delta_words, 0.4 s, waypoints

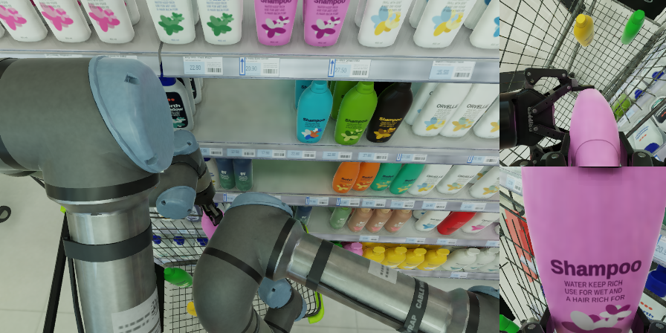R -114 1056 376, -52 55 65, 78 -1 63, 69. L -132 932 394, 13 98 -16, -61 21 77, 44. Camera 749, -2 85 52, 100 2 0

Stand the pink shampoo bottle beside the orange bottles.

R left 2 up 3 away 1 tipleft 1 close 39 L left 2 up 21 away 2 tipaway 0 open 23
